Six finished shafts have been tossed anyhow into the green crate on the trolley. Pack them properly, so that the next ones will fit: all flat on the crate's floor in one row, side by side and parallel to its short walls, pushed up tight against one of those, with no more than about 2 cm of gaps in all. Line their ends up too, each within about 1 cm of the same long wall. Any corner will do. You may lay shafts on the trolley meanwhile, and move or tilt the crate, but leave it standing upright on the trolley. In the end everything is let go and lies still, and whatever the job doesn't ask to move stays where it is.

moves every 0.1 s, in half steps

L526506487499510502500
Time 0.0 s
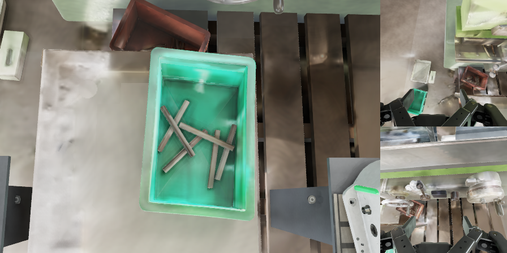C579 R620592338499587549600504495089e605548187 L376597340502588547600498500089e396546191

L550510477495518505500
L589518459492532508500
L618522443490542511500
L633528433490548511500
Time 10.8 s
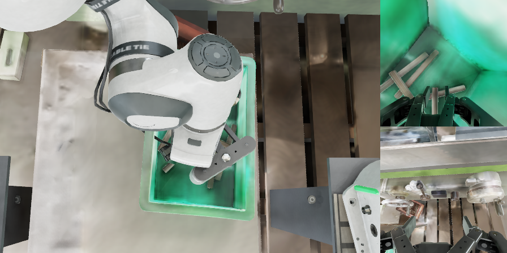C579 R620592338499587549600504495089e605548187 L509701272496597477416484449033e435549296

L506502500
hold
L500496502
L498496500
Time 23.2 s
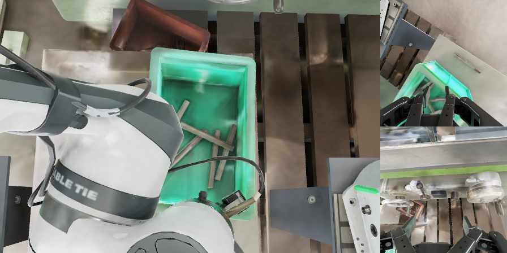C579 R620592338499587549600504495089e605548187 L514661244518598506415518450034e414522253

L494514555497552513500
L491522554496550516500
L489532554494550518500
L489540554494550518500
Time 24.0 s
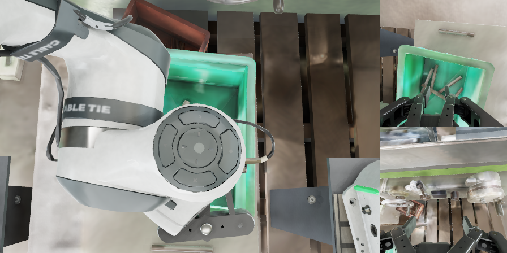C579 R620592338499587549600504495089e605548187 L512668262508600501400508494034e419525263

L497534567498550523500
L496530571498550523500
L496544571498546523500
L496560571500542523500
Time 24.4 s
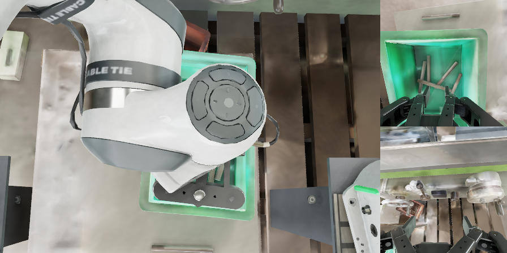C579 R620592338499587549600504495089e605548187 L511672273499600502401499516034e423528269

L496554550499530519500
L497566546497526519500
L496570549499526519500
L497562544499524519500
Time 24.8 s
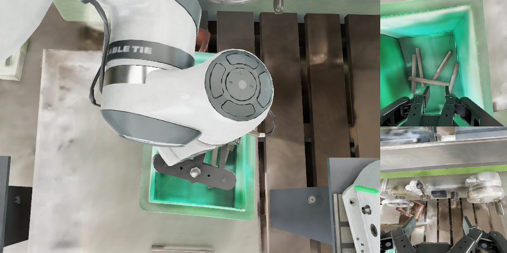C579 R620592338499587549600504495089e605548187 L510680281493600504404493527034e428533276

L494564551501526518500
L495560553501526520500
L494554551503524518500
L494548549503522518500
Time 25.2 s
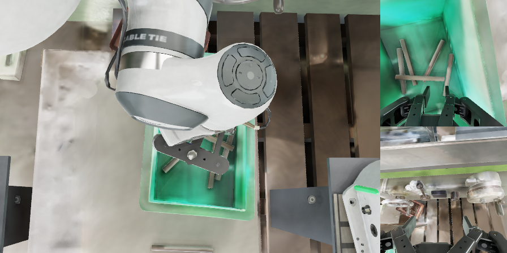C579 R620592338499587549600504495089e605548187 L509687287489599506407487535034e433537281

L494540543502520516500
L493534537502520514500
L494528533502518514500
L494522524501514512500
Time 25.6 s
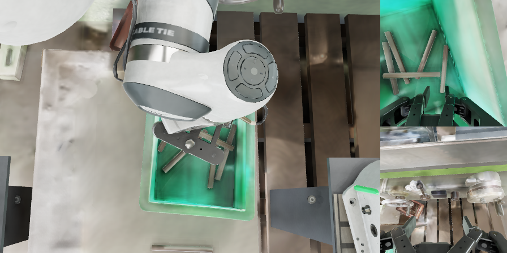C579 R620592338499587549600504495089e605548187 L508692293485598509411483542034e436541283

L493518520501512512500
L492516518501510510500
L491516521499510511500
L489516521499510511500
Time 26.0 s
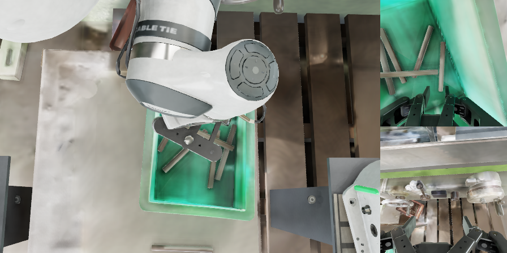C579 R620592338499587549600504495089e605548187 L508693295484598510412481544034e437542284

L487516522499510511500
L490514517501508510500
L491512513500508508500
L494510508498506509500
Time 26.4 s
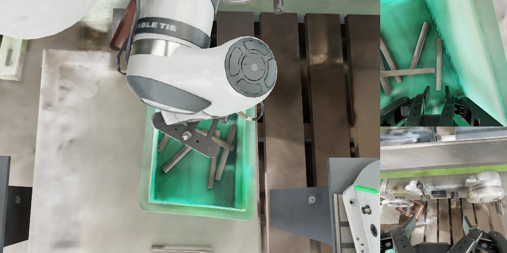C579 R620592338499587549600504495089e605548187 L507694297483598511413480545034e437542285

L493508506498506509500
L493508506498506509500
L493508506498506509500
L497508505498504507500
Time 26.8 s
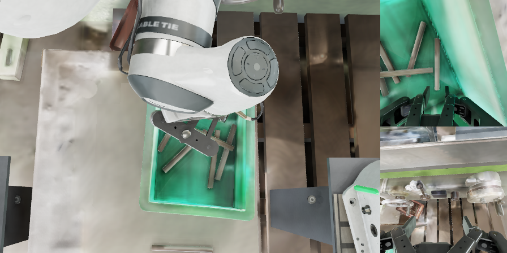C579 R620592338499587549600504495089e605548187 L507694298481598511414478547034e437543285

L500506502
hold
hold
L499498496
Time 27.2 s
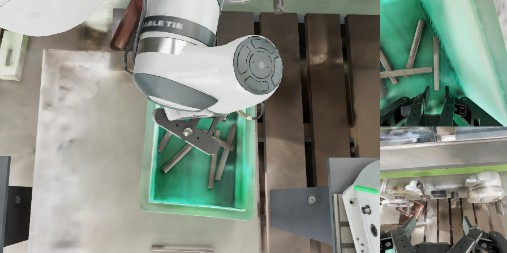C579 R620592338499587549600504495089e605548187 L507695298480597511415477548034e438544286

L499496496
L499496496
L499496496
L497496497
L497496497
L498496499
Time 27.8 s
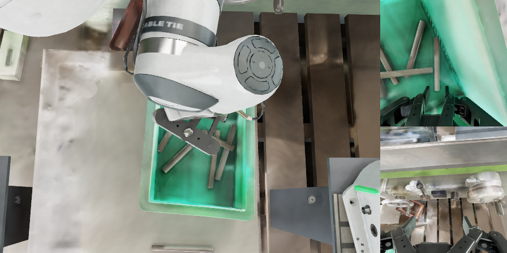C579 R620592338499587549600504495089e605548187 L507695298480597511415477547034e438544286

L498496499
L501512498
L505524497
L505528497
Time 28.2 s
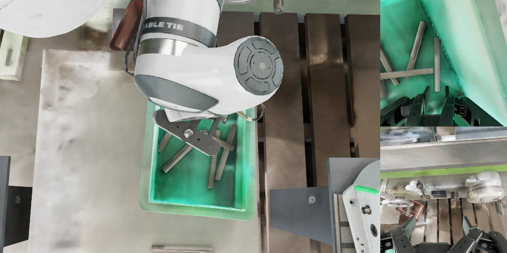C579 R620592338499587549600504495089e605548187 L507695297480597510415477548034e438544286

L504534499
L505538503
L506538507
L506536509
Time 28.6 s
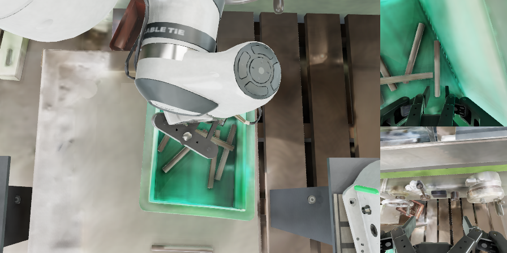C579 R620592338499587549600504495089e605548187 L506699296478597509416476548034e440546286

L508536508
L510530508505500495500
L508528508504500493500
L504526509504500493500
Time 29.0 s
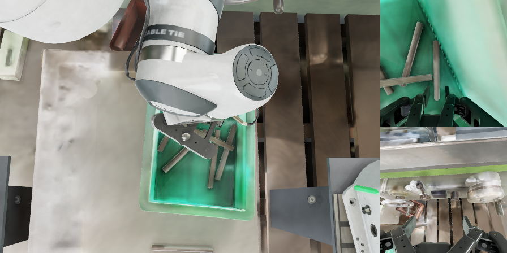C579 R620592338499587549600504495089e605548187 L505701296477597509416476548034e441547287

L504522509504500493500
L504520509504498493500
L506516507504498493500
L505516505505498495500
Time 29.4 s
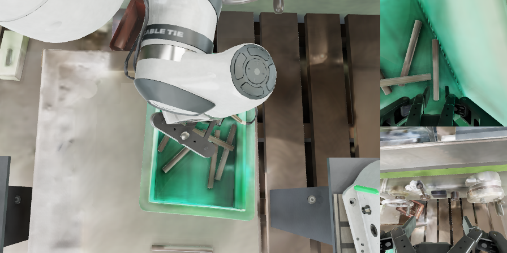C579 R620592338499587549600504495089e605548187 L505702297478597509416476548034e441548287

L505516505505498495500
L505516505505498495500
L505514503503498495500
L502510501
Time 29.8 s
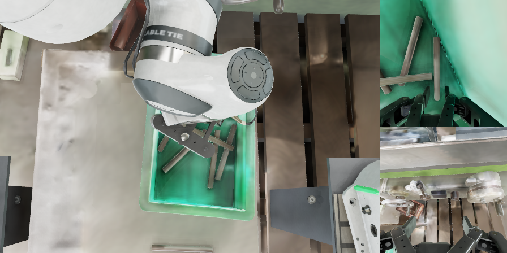C579 R620592338499587549600504495089e605548187 L505703297479597511415477548034e442549287

L500504500
hold
hold
hold
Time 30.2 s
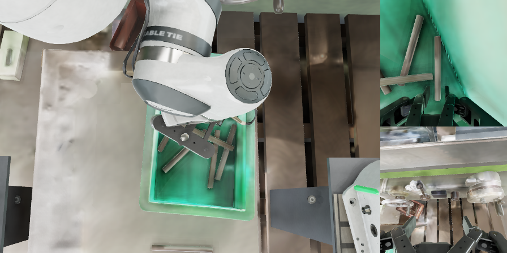C579 R620592338499587549600504495089e605548187 L506704297480597511415477547034e442549288

L498498500500502500466
L498498500500502500466
L496488501500500500469
L497476503500500500478
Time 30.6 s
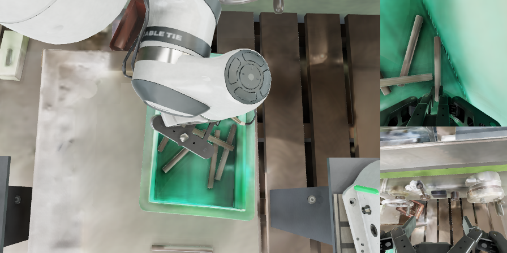C579 R620592338499587549600504495089e605548187 L506704297480597511415477547012e442549288

L502460501500500500488
L507444502500500500488
L505438503500492498488
L500438500497482497490
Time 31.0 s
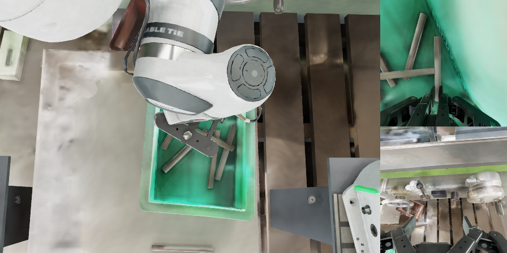C579 R620592338499587549600504495089e605548187 L508701298482598512414478547011e441547287

L494438500497468495490
L492438500496458493490
L494438500498452490490
L498438499499450488490
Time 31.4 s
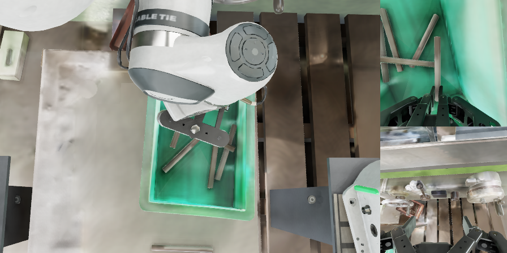C579 R620592338499587549600504495089e605548187 L509694300485598509406483529011e437543285

L499444496500450485490
L501448496502448485490
L501454496504448484490
L500458498505448486490
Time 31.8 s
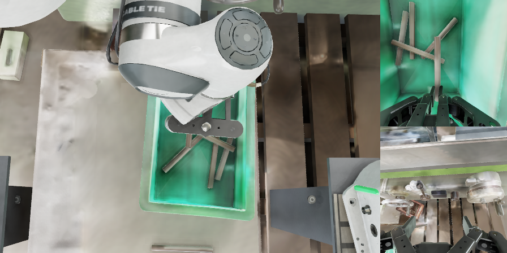C579 R620592338499587549600504495089e605548187 L510688301491599508401490505011e434539283

L500464500507448486490
L502468500509448487490
L502472500509448487490
L503476497512448489490
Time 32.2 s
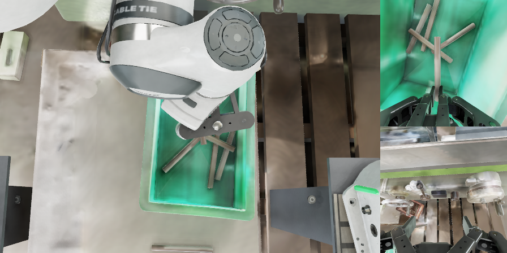C579 R620592338499587549600504495089e605548187 L511686301495599511402497479011e433537280

L500480500514448488490
L499484502514448490490
L493488506516448490490
L491490506516450490490
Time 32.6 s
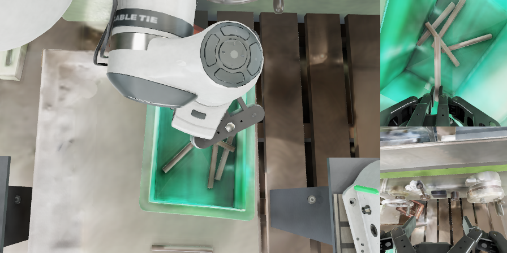C579 R620592338499587549600504495089e605548187 L511686302496599516411504454011e434536276

L487492507515450488490
L485494506514450488490
L481496507513450486490
L482496509513450486490
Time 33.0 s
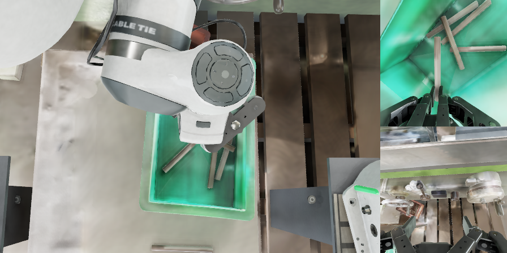C579 R620592338499587549600504495089e605548187 L510687303497597522426513434011e435536273

L482498509514450484490
L483500506514452484490
L485502506514452482490
L489504505514452482490
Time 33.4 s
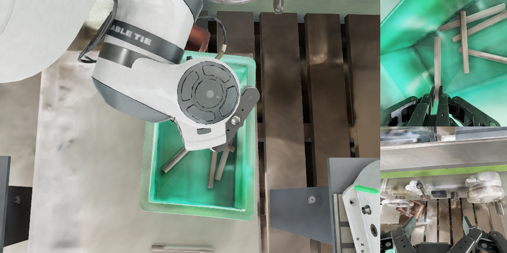C579 R620592338499587549600504495089e605548187 L507689304499596529446524419011e437536270

L493506506515452480490
L496510507515454478490
L502514508517456477490
L504518509515460480490
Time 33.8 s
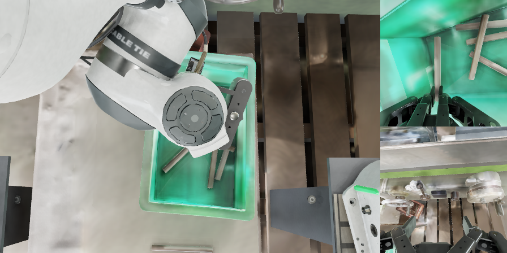C579 R620592338499587549600504495089e605548187 L506690305502593536469535412011e439537267

L508518506513468484490
L512518507513472484490
L517518510513472484490
L518512512512480489490
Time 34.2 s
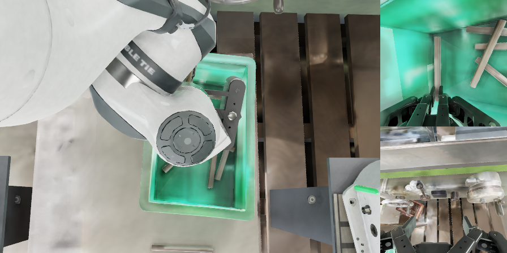C579 R620592338499587549600504495089e605548187 L505693305502591542486542410011e441538263

L516512513510484491490
L510510514511486493490
L508506516509490494490
L510504514507494496490
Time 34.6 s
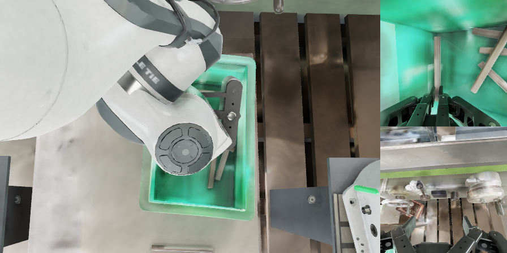C579 R620592338499587549600504495089e605548187 L505694305503589545493545411011e443539261

L511502512506496499490
L513500511
L513500511
L511500512
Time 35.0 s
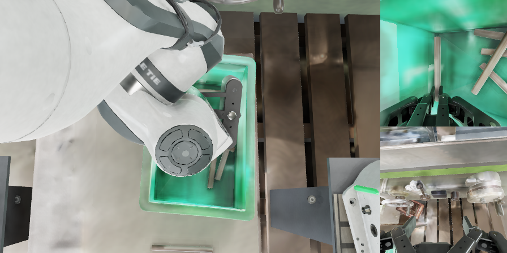C579 R620592338499587549600504495089e605548187 L506694305503589546494546411011e444540261

L509500510
L506500507
L501500504
hold
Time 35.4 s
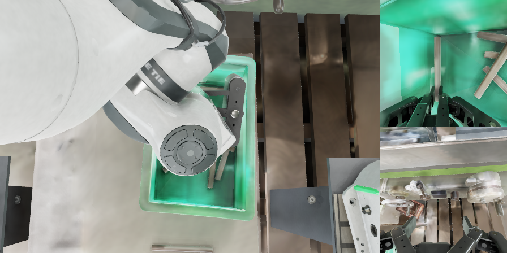C579 R620592338499587549600504495089e605548187 L507694306503588547495547412011e444540261

hold
hold
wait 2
L507510496
L515518492
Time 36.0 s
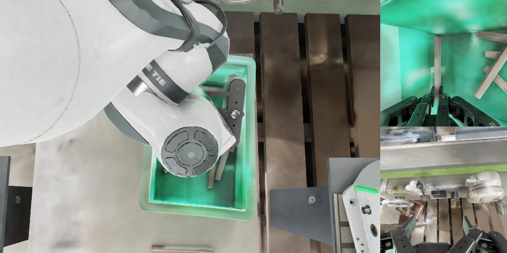C579 R620592338499587549600504495089e605548187 L507695307503588548495548412011e445541261

L518524491
L518530489
L518530491
L516528492
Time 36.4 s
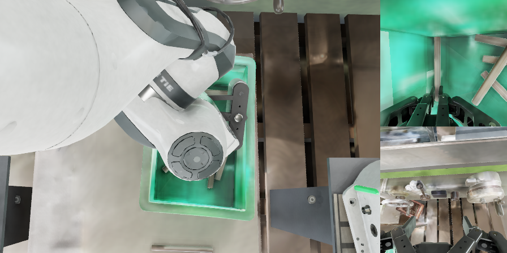C579 R620592338499587549600504495089e605548187 L509698306503588548494548412011e447543260

L513520495
L511518495
L507518496
L505516495
